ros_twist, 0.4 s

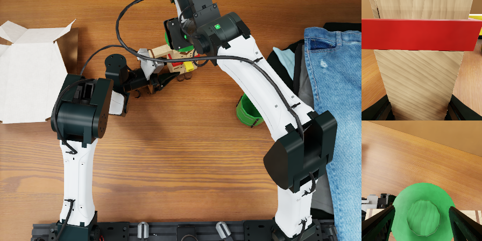R 495 9 220, 62 23 -75, 35 -94 1, 62. L 481 32 38, 38 -92 -10, -92 -38 -1, 46. Camera 29 35 866, 32 -3 -95, -1 -100 2

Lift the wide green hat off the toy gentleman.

right_twist: {linear: {x: -0.016, y: 0.010, z: -0.029}, angular: {x: -0.03, y: 0.06, z: 0.01}}
right_gripper: {position: 0.057}
left_twist: {linear: {x: 0.000, y: 0.000, z: 0.000}, angular: {x: 0.00, y: 0.00, z: 0.00}}
left_gripper: {position: 0.035}
